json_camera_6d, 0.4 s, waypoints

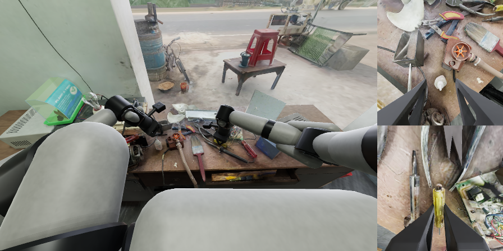R 175 94 725, 0 70 71, 55 -60 58, 15. L -149 23 633, 34 36 87, 73 49 -48, 48. Base. Camera 606, 0 -69 -72
{"right": {"position": [0.175, 0.094, 0.725], "rotation": [-0.832, -0.395, 0.390, 0.555, -0.595, 0.582], "gripper": 0.015}, "left": {"position": [-0.149, 0.023, 0.633], "rotation": [0.599, -0.795, 0.098, 0.727, 0.489, -0.482], "gripper": 0.048}, "base": [0.000, 0.000, 0.000]}

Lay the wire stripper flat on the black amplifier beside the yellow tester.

{"right": {"position": [0.169, 0.055, 0.677], "rotation": [-0.862, -0.374, 0.343, 0.507, -0.616, 0.603], "gripper": 0.008}, "left": {"position": [-0.125, 0.013, 0.654], "rotation": [0.807, -0.589, 0.042, 0.493, 0.633, -0.597], "gripper": 0.049}, "base": [0.000, 0.000, 0.002]}
